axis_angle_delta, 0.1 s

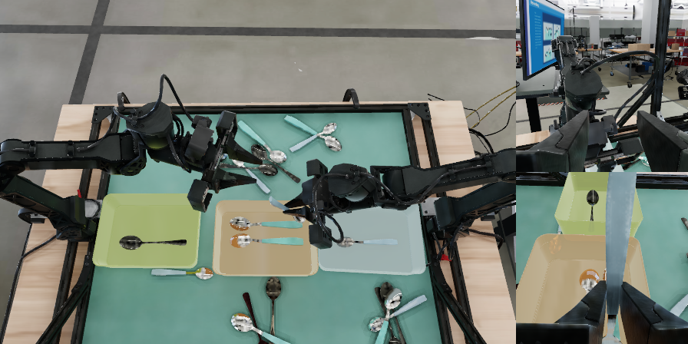R 1 -67 179, 1 85 -52, 100 -2 0, 9. L 7 7 368, -30 -95 1, -95 30 0, 33. Camera -290 -16 1016, 42 2 -91, 0 -100 -2

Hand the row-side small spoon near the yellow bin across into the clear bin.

right position: 0.1 -3.4 -4.7; rotation: -1.00 0.03 -0.04 13.9; gripper: 0.0
left position: 0.0 0.0 0.0; rotation: -0.98 -0.21 0.01 0.1; gripper: 3.4
